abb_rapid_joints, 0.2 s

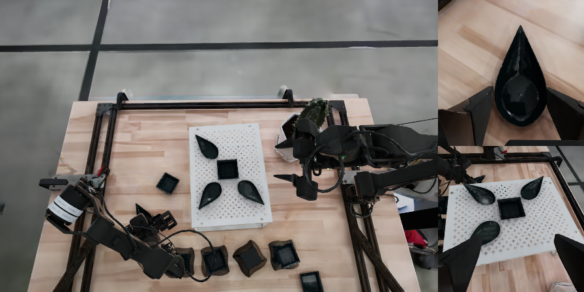R joints -1 65 71 -48 8 2, 27 -137 291, 15 74 -66, 99 -14 7, 72. L joints -34 120 68 -76 -15 -162, -84 261 13, 54 33 -77, 53 -85 1, 49. Camera -191 22 914, 39 -1 -92, -2 -100 0
T_ROB_R: MoveAbsJ [-0.8,64.9,70.7,-48.0,7.6,1.9], vmax, fine, tool0;
T_ROB_R: g_MoveTo 71.6;
T_ROB_L: MoveAbsJ [-33.9,120.2,67.8,-75.8,-14.8,-161.9], vmax, fine, tool0;
T_ROB_L: g_MoveTo 49.0;

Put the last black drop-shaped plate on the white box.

T_ROB_R: g_MoveTo 72.7;
T_ROB_L: MoveAbsJ [-34.4,118.6,70.6,-80.1,-14.8,-161.8], vmax, fine, tool0;
T_ROB_L: g_MoveTo 4.6;
